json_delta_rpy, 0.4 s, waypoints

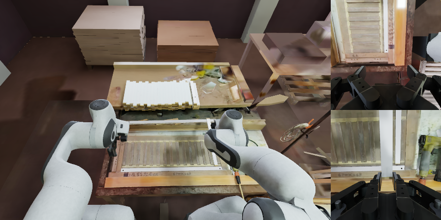R 360 -327 211, -1 0 -100, -1 -100 0, 21. L 328 225 315, -2 0 -100, -100 0 2, 85. Camera -87 0 1126, 63 -3 -78, -3 -100 2

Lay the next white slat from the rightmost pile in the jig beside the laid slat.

{"right": {"position": {"x": -17.7, "y": -5.5, "z": -122.8}, "rotation": {"roll": 0.3, "pitch": 0.5, "yaw": 0.3}, "grip": 0.12}}
